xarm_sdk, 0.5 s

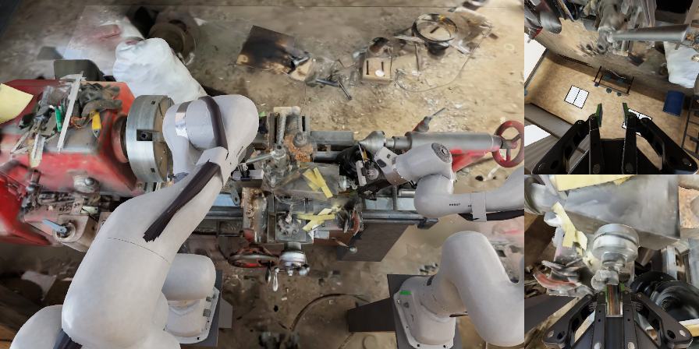R 367 -178 68, 3 54 -84, 99 11 11, 24. L 400 172 441, 82 -30 -49, 8 91 -41, 44. Camera -117 126 1129, 45 3 -89, 3 -100 -2
right.set_servo_cartesian([367.0, -177.9, 68.3, 172.3, -32.3, 100.7])
right.set_gripper_position(233)
left.set_servo_cartesian([399.6, 171.7, 440.7, -140.4, 50.2, -152.7])
left.set_gripper_position(429)

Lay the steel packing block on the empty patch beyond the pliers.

right.set_servo_cartesian([376.2, -177.1, 62.2, 171.7, -31.7, 100.9])
right.set_gripper_position(3)
left.set_servo_cartesian([399.7, 171.6, 440.7, -140.3, 50.2, -152.7])
left.set_gripper_position(422)
